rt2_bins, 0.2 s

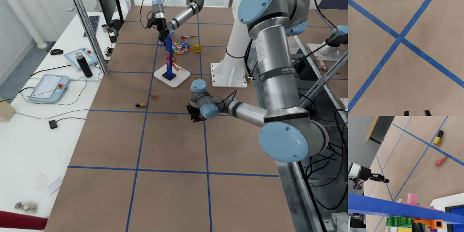R 486 -33 248, -24 81 -54, 50 -37 -78, 4. L 279 486 71, -2 -2 -100, -60 80 -1, 23. Camera 383 1114 1006, 2 -57 -82, -100 -4 0

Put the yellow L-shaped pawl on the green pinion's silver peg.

0 128 128 128 128 128 128 255 128 128 128 128 128 128 187
